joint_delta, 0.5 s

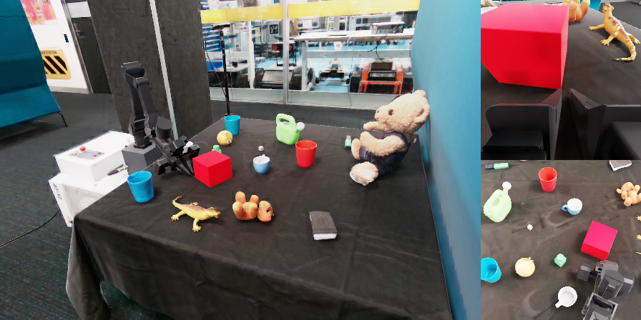R joints -27 107 33 43 -8 -4, 392 -169 16, 82 -26 -52, -30 -95 -1, 11. Camera 1005 -913 536, -42 79 -46, 90 44 -7

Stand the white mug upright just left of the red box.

R496430498380499490502
